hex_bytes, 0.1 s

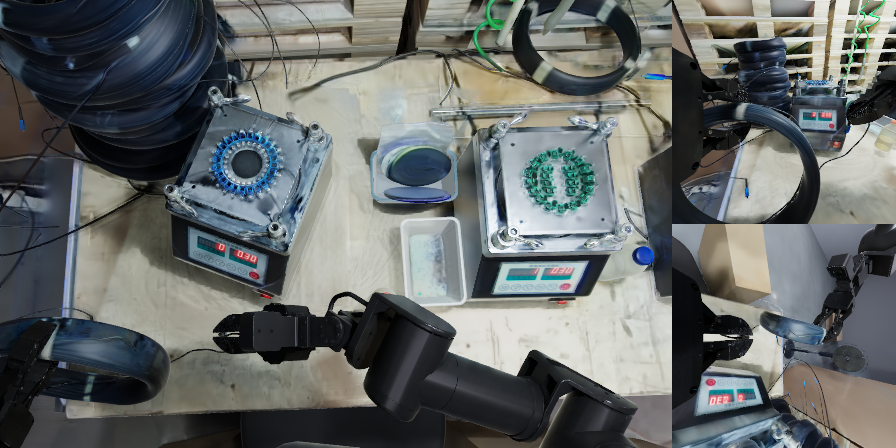R -179 870 8, -81 59 -1, -1 0 100, 6. L -430 821 5, 20 44 88, -11 90 -42, 37. Camera 1097, 0 98 21, 100 0 0

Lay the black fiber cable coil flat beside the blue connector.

7FB803802800800800FFF7FA7E78D17438077F6FFF
